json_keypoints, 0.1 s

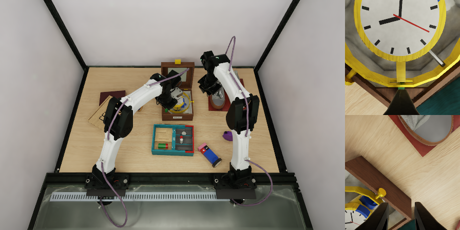R 422 -189 162, 10 1 -99, -71 -70 -8, 27. L 375 14 102, 13 -12 -99, -70 -71 0, 0. Camera -179 -1 961, 50 -1 -86, 0 -100 1
{"right": {"points": [409.8, -190.5, 281.4, 438.4, -172.5, 164.0, 405.3, -205.3, 160.2]}, "left": {"points": [359.8, 27.8, 220.0, 367.8, 6.6, 101.8, 381.8, 20.8, 101.9]}}

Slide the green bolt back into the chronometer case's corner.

{"right": {"points": [409.8, -190.3, 281.5, 438.3, -172.6, 163.9, 405.5, -205.2, 160.2]}, "left": {"points": [349.3, 38.7, 218.3, 354.5, 19.4, 99.6, 368.6, 33.6, 99.6]}}
